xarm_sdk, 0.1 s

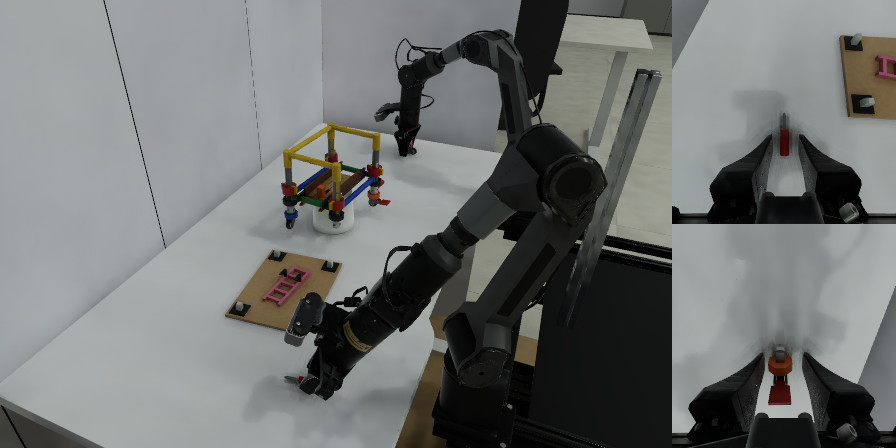R 337 -488 18, 1 -1 -100, 2 -100 1, 47. L 217 373 21, 54 8 -84, 17 -99 1, 32. Camera -31 842 643, 34 -77 -55, -91 -41 0
right.set_servo_cartesian([337.5, -488.5, 17.6, 179.4, -0.6, 0.9])
right.set_gripper_position(403)
left.set_servo_cartesian([217.0, 373.5, 21.4, 179.0, -32.9, 10.4])
left.set_gripper_position(276)

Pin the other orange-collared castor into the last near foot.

right.set_servo_cartesian([334.3, -485.7, 12.7, 180.1, -0.2, 0.9])
right.set_gripper_position(405)
left.set_servo_cartesian([212.5, 373.5, 15.3, 180.4, -32.5, 9.0])
left.set_gripper_position(272)
